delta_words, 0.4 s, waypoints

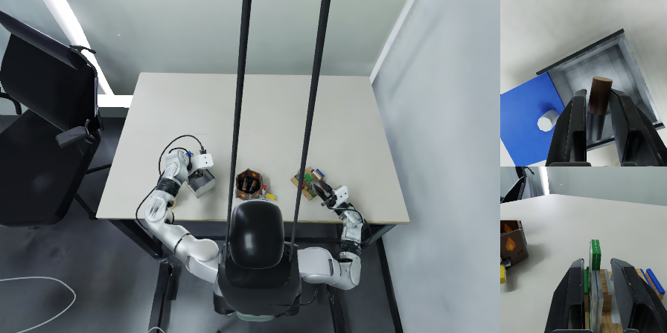R 261 926 477, -59 2 81, 81 1 59, 18. L -170 929 520, 27 93 25, 25 18 -95, 16. Camera 1019, 1 86 51, 100 -2 0

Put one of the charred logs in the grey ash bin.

R right 0 tipaway 0 close 1 L right 0 open 15
